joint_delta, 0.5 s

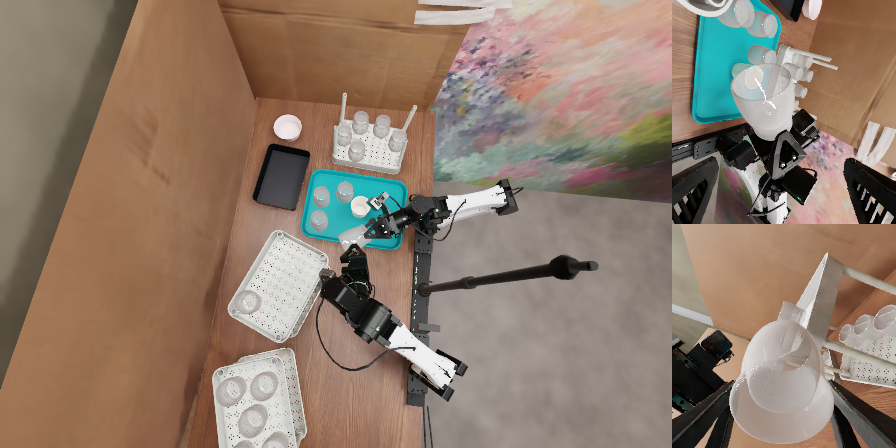R joints 18 27 20 8 -14 72, 250 -129 309, 85 52 6, 22 -26 -94, 59. L joints -30 95 114 -71 43 -62, 271 -36 390, 4 -82 -57, 26 -55 80, 90. Camera 314 125 1310, 3 -27 -96, -99 -11 0

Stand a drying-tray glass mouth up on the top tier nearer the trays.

R506478498517525503482 L491526498505496489500
